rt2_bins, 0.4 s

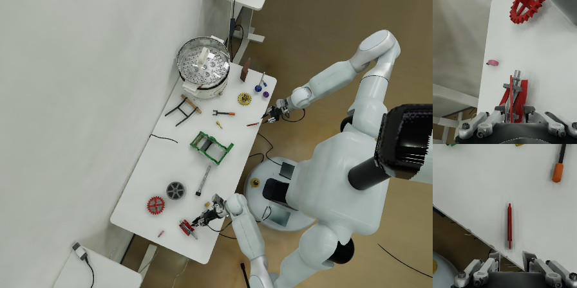R 299 -311 42, 41 28 -87, 54 -84 -1, 32. L 457 390 51, 57 62 -53, 3 -67 -74, 23. Camera 390 213 1336, 9 -21 -97, -93 -37 0

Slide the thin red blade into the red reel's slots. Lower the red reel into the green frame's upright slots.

0 136 132 116 128 128 128 170 136 136 121 128 128 128 190
